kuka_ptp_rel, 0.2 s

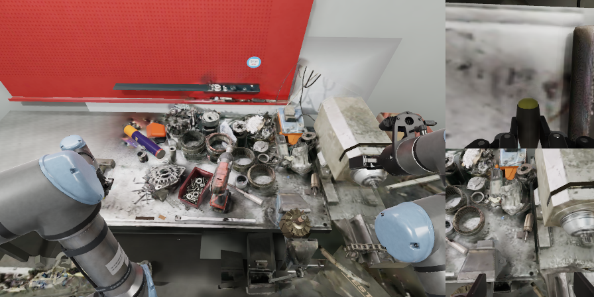R joints -72 -53 -111 -77 81 15, 375 -412 441, 51 -1 -86, 1 -100 1, 87. L joints -55 -105 -118 -47 90 -150, 482 520 46, -1 0 -100, -8 100 0, 25. Camera -52 -24 959, 67 3 -74, 5 -100 1

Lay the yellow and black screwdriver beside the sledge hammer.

L: PTP_REL {A1 2.08, A2 3.05, A3 -2.89, A4 0.05, A5 -0.19, A6 2.96}
L: GRIP(0.3)
